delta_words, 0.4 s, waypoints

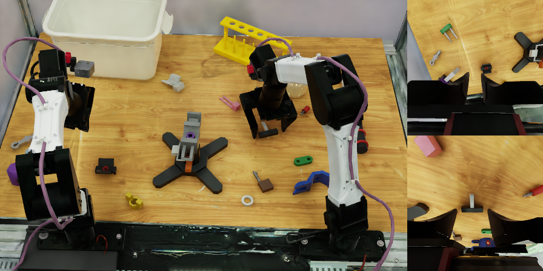R 177 1177 1016, -7 97 22, 96 0 28, 77. L -303 1041 914, 11 82 56, 98 0 -20, 30. Camera 1199, 0 77 64, 100 0 0

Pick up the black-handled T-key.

R down 6 near 3 tipaway 0 open 1 L right 0 open 1
